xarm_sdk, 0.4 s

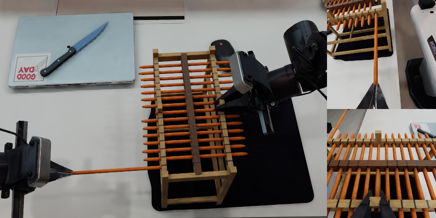R 359 -133 201, -2 86 -51, 100 2 -1, 12. L 241 162 191, 11 -82 -56, -98 -1 -18, 5. Camera 0 2 830, 49 -3 -87, -6 -100 1
right.set_servo_cartesian([359.3, -133.4, 200.8, -178.8, -59.5, 89.9])
right.set_gripper_position(117)
left.set_servo_cartesian([240.6, 162.0, 190.9, -162.1, -54.1, -103.8])
left.set_gripper_position(46)

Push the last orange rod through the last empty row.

right.set_servo_cartesian([359.2, -133.5, 200.8, -178.7, -59.4, 89.8])
right.set_gripper_position(0)
left.set_servo_cartesian([241.6, 129.6, 190.8, -162.5, -53.8, -103.5])
left.set_gripper_position(0)
